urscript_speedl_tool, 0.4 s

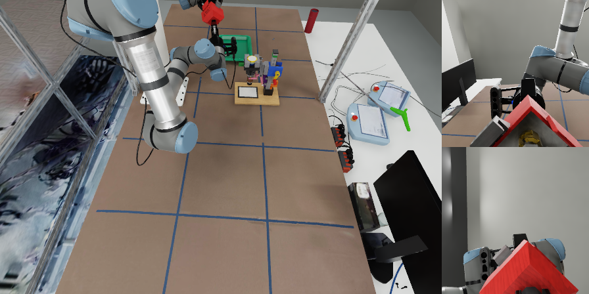R -27 586 1151, -8 -25 97, 7 97 25, 23. L -37 566 1221, 17 29 -94, -98 15 -13, 28. Camera 1005, 1 82 57, 100 -1 0

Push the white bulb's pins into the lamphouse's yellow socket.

speedl(in_tool([0.000, 0.000, 0.000, 0.00, 0.00, 0.00]), a=5) # right
rq_move(254) # right
speedl(in_tool([0.000, 0.000, 0.008, -0.01, 0.02, 0.02]), a=5) # left
rq_move(255) # left
